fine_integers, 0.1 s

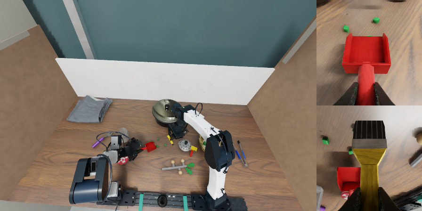R 311 -34 141, -18 32 -93, -87 -50 -1, 17. L 257 152 70, 41 -74 -54, -88 -47 -2, 16. Camera -84 45 882, 67 1 -74, 5 -100 2
31080,-3354,14071,-25218,14534,4748,1666,25670,15170,7022,20553,-12448,11405,1570

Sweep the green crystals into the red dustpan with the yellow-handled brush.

29030,-1911,14414,-24521,14854,5565,126,25274,15101,6501,20470,-12084,11140,0
